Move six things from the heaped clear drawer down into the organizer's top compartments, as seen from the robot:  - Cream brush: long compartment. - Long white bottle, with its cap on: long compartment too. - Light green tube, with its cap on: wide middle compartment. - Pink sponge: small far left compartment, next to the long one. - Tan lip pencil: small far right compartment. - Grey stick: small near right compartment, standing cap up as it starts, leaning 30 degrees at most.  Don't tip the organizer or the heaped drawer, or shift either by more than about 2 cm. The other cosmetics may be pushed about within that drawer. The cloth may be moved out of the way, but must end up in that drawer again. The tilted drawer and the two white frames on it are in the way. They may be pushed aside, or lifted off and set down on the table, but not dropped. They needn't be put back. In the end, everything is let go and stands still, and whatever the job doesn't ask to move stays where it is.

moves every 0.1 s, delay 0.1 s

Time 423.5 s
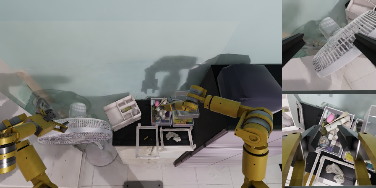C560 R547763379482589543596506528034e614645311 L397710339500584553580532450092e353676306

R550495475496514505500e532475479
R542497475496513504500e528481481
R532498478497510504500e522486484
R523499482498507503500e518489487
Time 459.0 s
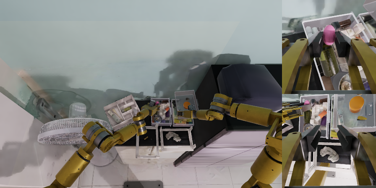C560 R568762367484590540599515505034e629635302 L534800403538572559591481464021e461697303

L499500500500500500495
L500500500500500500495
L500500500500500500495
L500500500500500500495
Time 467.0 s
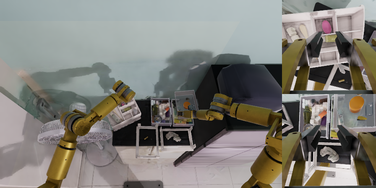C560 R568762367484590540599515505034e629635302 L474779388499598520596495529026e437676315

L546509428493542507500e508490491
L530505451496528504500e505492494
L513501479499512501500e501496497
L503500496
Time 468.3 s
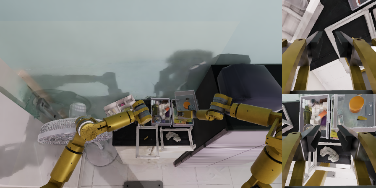C560 R568762367484590540599515505034e629635302 L502793355501600508583504444026e447683311

L530534458494527501500e522535490
L524528463494521500500e518529490
L515517475496513500500e511518493
L506507489499504500500e505508496
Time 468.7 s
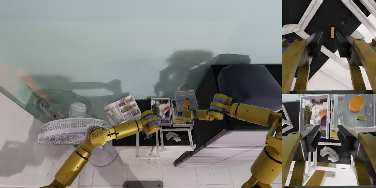C560 R568762367484590540599515505034e629635302 L512803341502600501561500421026e453694308

L502502496
hold
hold
hold
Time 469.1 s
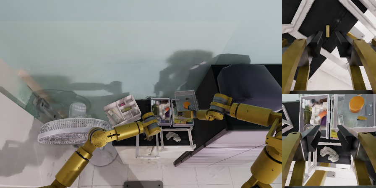C560 R568762367484590540599515505034e629635302 L512804340502600501560500420026e454697307

hold
L500513503e501510500
L499537505501502499500e501524500
L498544502e499526501
L496525498e500515500
L498507499
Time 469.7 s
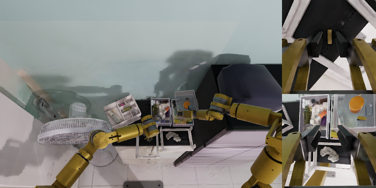C560 R568762367484590540599515505034e629635302 L512816341503600502559500419026e454702307

hold
hold
hold
L500500500500500500495
L500500499500500500495
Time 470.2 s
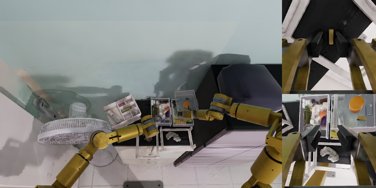C560 R568762367484590540599515505034e629635302 L512816342503600502559500419025e454703307

L500501500500500500492
L500500500500500500492
L500500500500500500492
L500500500500500500493
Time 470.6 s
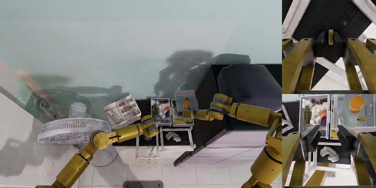C560 R568762367484590540599515505034e629635302 L512816342503600502559500419014e454703307

L500500500500500500494
L500500500500500500495
L500500500500500500495
L500500500500500500495
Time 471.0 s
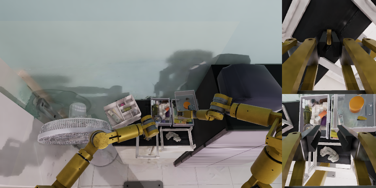C560 R568762367484590540599515505034e629635302 L512816342503600502559500419008e454703307

L500500500500500500495
L500500500500500500506
hold
hold
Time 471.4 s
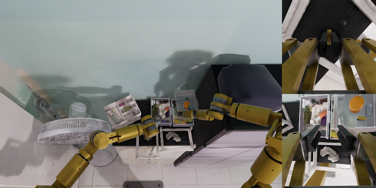C560 R568762367484590540599515505034e629635302 L512816342503600502559500419008e453702308

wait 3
L497486501e494489505
L491456504e483466513
L486431507e474448515
L488438507e477454511
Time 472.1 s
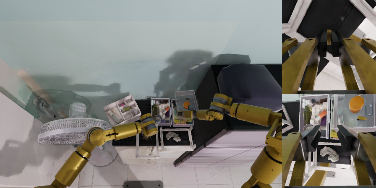C560 R568762367484590540599515505034e629635302 L509802341502600501558500419008e450695310

L494468506e488476505
L499492503
hold
hold
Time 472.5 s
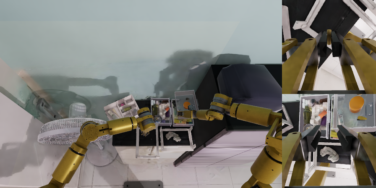C560 R568762367484590540599515505034e629635302 L507794343503600502559500419008e445686312

hold
L496495510501494499500e498496501
L487483534503478498500e495489501
L477467561506462497500e494481500
L472454575508455494500e493477499
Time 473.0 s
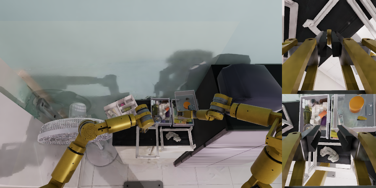C560 R568762367484590540599515505034e629635302 L502788355504600506581501441008e444682312

L474452570508459493500e492478499
L481463549506473495500e495486499
L493483520503489497500e497493499
L499496504
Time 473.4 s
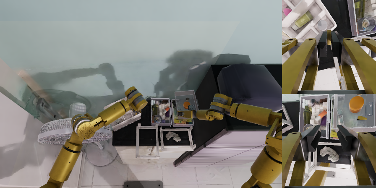C560 R568762367484590540599515505034e629635302 L495774375506598516598497479008e442677312

hold
hold
hold
L499501505501498500500e501501500
L496504516502490498500e500503501
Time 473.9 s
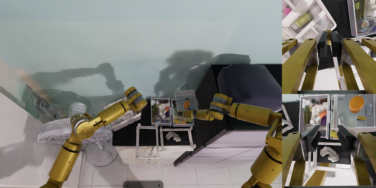C560 R568762367484590540599515505034e629635302 L494774375506598517598497480008e441676312

L492508529504481495500e498504503
L486510540506474493500e496504504
L480509547506471492500e496505505
L477508549507471491500e497508505
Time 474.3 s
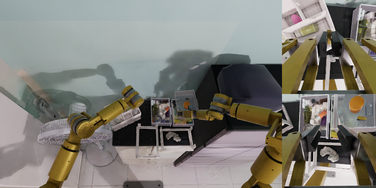C560 R568762367484590540599515505034e629635302 L490777391508596527598487515008e441678313

L477507546507474492500e496506505
L478504536505480494500e498506504
L487502523504487495500e499504502
L494501508501496499500e499500501
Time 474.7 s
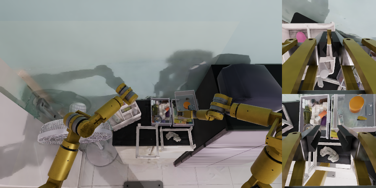C560 R568762367484590540599515505034e629635302 L483780406508592538587475543008e440680314

L498500501
hold
hold
hold
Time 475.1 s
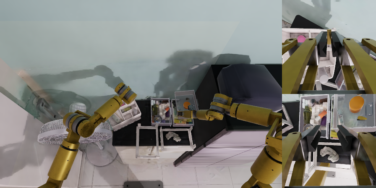C560 R568762367484590540599515505034e629635302 L481778408508592538586475544008e440681315

hold
L500514500e499502501
L501541498e500512503
L500548494e500514503
L498528494e500506502
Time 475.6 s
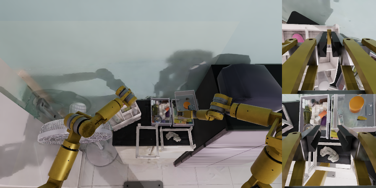C560 R568762367484590540599515505034e629635302 L483791406508592538586475543008e440684315

L498507497
hold
hold
hold
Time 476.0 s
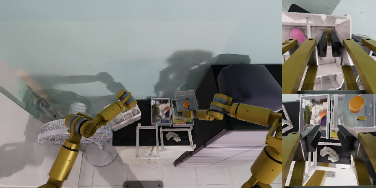C560 R568762367484590540599515505034e629635302 L482793405508592537587475543008e440686316

L500500501501500500514
L500500500500500500508
L500500500500500500505
hold
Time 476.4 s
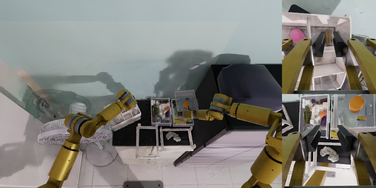C560 R568762367484590540599515505034e629635302 L482793406508592538587475543017e441685316

hold
hold
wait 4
L500483501e499491499
L501454501e497478496
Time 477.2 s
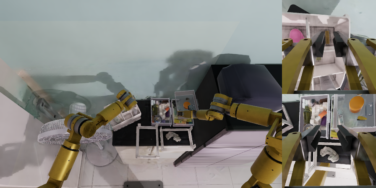C560 R568762367484590540599515505034e629635302 L482792405507593537587476544017e440683315

L502445501e497474495
L503468502e498485497
L501491502
hold
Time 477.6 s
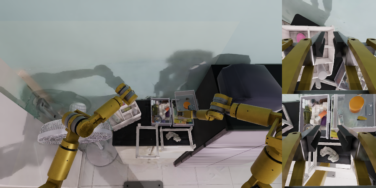C560 R568762367484590540599515505034e629635302 L483777406508592538586474543017e439678314

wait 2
L497502494498500501500e496498501
L488505478494502503500e487493504
L479505459490506506500e474484507
L474495448488510508500e463480508
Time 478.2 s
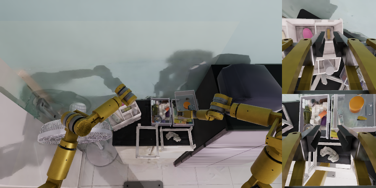C560 R568762367484590540599515505034e629635302 L478780396504595530590484541017e433675316

L476480448491513507500e455478507
L478466457496515506500e450478506
L481452470501517505500e449481503
L485447484506516503500e455486501
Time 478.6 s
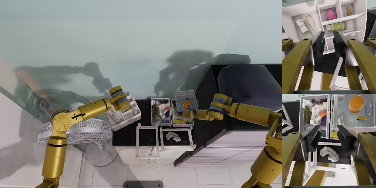C560 R568762367484590540599515505034e629635302 L468767378498597523598497521017e416667318

L490454494508512501500e464490499
L494468499506507500500e477494499
L498487500502502500500e492498500
L499497500
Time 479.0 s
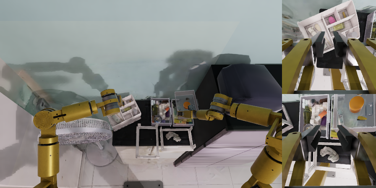C560 R568762367484590540599515505034e629635302 L465754376500595530600497509017e405664317

hold
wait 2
L500505500e499502501
L500513500e498506503
L500514500e498506503
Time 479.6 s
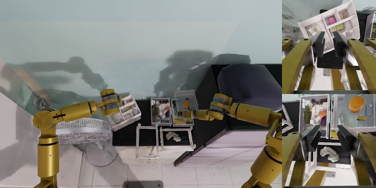C560 R568762367484590540599515505034e629635302 L465755376500595531600497509017e405664318

L499508499e498504502
L499502500
hold
hold
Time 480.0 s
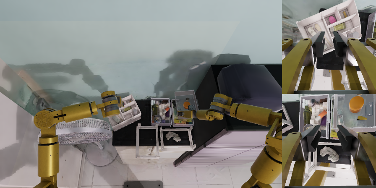C560 R568762367484590540599515505034e629635302 L465757376500595531600497509017e404666318

hold
R500500501500500500532
R500500501500500500532
R500500500500500500522
R500500500500500500505
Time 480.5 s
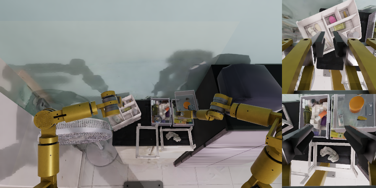C560 R568762367484590540599515505065e629634302 L465757376500595531600497509017e404666318

hold
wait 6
R499508489501493496500e493499500
R496524465503478488500e481496497
R497535445504467483500e471495495
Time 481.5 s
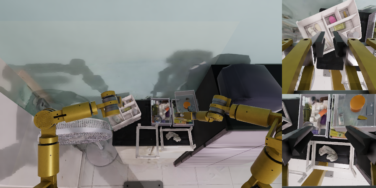C560 R568766361485590540598507520065e626634301 L465757376500595531600497509017e404666318

R500528453503473487500e476496495
R501513477501487494500e489498497
R501502495500497499500
hold
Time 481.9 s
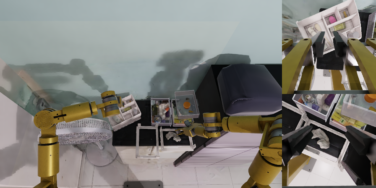C560 R568774349486591539590495543065e620633300 L465757376500595531600497509017e404666318

hold
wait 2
R500506500500497499500e496503503
R500521499500490496500e491511512
R501539495500483494500e487522523
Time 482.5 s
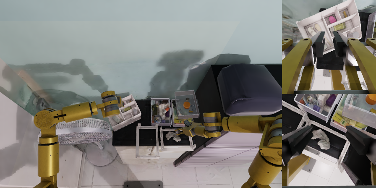C560 R568777349485591539587493549065e618636303 L465757376500595531600497509017e404666318

R501552487498477493500e484529528
R500555478496476494500e484532528
R501550475496479495500e486530524
R501534479497486497500e490521516
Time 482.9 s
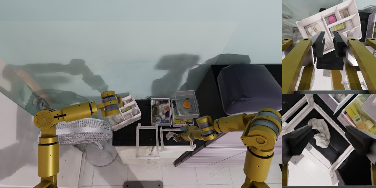C560 R567797343481593532565488575065e614645311 L465757376500595531600497509017e404666318

R501514490498495499500e496509506
R501503497
hold
hold
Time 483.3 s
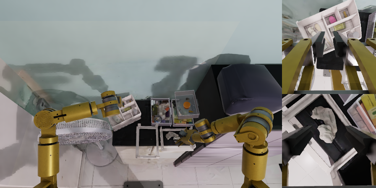C560 R567801340480594529561489578065e612650315 L465757376500595531600497509017e404666318

hold
R501509500e498508506
R503527500500500499500e498526518
R503540499e499540525
R500535496e500536521
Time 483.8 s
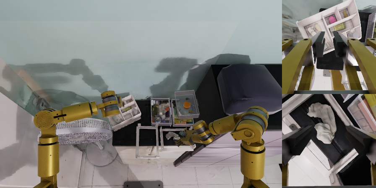C560 R568809341481594530561487578065e611655318 L465757376500595531600497509017e404666318

R500518495e500518510
R500505497
hold
hold
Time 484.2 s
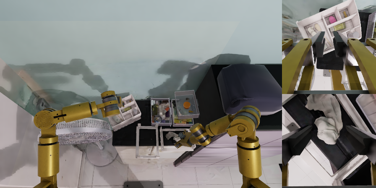C560 R568814340481594528561488579065e611662322 L465757376500595531600497509017e404666318

hold
R500500500500500501495
R500500500500500501495
R500501500500500500492
R500500500500500500492
R500500500500500500492
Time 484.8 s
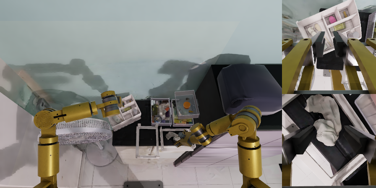C560 R568813341480594529561489578055e612662322 L465757376500595531600497509017e404666318

R500500500500500500492
R500500500500500500492
R500500500500500500492
R500500500500500500492
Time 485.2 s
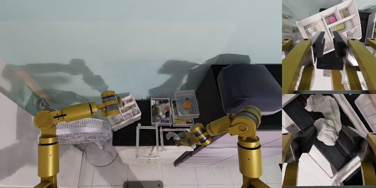C560 R568813341480594529561489578046e612662322 L465757376500595531600497509017e404666318

R500500499500500500492
R500500500500500500492
R500500500500500500495
R500500500500500500495
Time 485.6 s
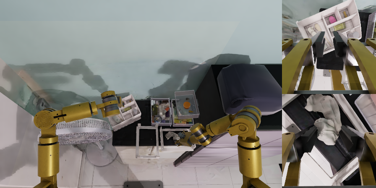C560 R568813341480594529561489578044e612662322 L465757376500595531600497509017e404666318

R500500500500500500506
hold
hold
hold
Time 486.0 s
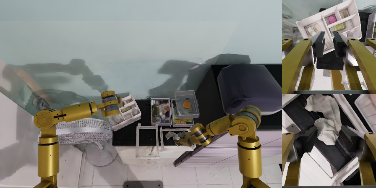C560 R568813341480594529561489578044e612661322 L465757376500595531600497509017e404666318

R501498500e500498499
R502492502500500499500e501492496
R504483503501501498500e504484492
R504474505501501498500e507477488
R503468504e509472484
R501463505501502499500e511470481
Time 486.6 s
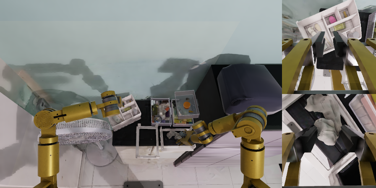C560 R570806341483594529561487578044e614655319 L465757376500595531600497509017e404666318

R497461504e511470479
R492461502500500502500e512471478
R491464501e512474478
R492467501501501502500e510478480
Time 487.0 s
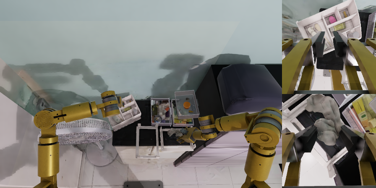C560 R568789341483594529561487578044e619643310 L465757376500595531600497509017e404666318

R492475500501500503500e508484484
R495484501e505490490
R498493501e502496496
R499498500
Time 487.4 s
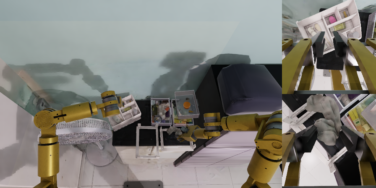C560 R566783341481594529561488578044e621638305 L465757376500595531600497509017e404666318

hold
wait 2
R500500503e500501501
R497500510501502500500e497504504
R494500519501506499500e493507507
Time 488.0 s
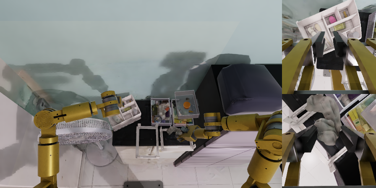C560 R565782342481594530562488577044e620638306 L465757376500595531600497509017e404666318

R490500526502508499500e488510509
R486501532502510500500e485513511
R484501536502511500500e482516513
R483501538503514500500e479519514
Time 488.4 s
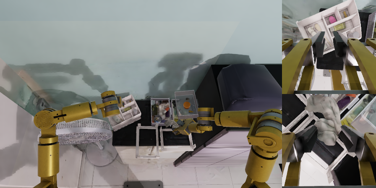C560 R560781356487593535573485567044e615643310 L465757376500595531600497509017e404666318

R481501538503516500500e477522515
R479502536502516500500e476525515
R478504533501517501500e475527514
R478505528500517502500e476529513
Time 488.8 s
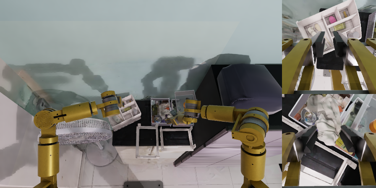C560 R552781372496591541588484545044e606652315 L465757376500595531600497509017e404666318

R478504524500518503500e477529511
R481506517499518503500e477530509
R482507512499517503500e478530508
R483508507498517503500e479530506
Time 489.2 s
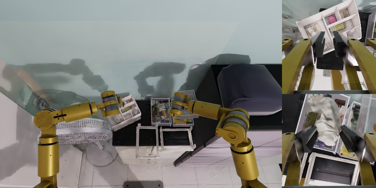C560 R545782380503591540597488520044e597664319 L465757376500595531600497509017e404666318

R484509502497515503500e480528504
R486509499497514502500e483526503
R489508497498512502500e485523502
R491507496498509502500e490517501
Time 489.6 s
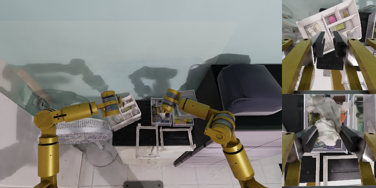C560 R539785381508593536600492498044e590674320 L465757376500595531600497509017e404666318

R494505497498507501500e492513500
R496504497499504501500e495508500
R498502498e499502500
hold
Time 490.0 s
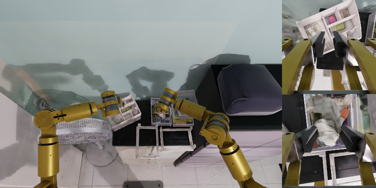C560 R538786380509594534599493492044e587679321 L465757376500595531600497509017e404666318

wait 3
R501511502e499508502
R503530505e499520504
R504535504e499523504
R503520499e499513502
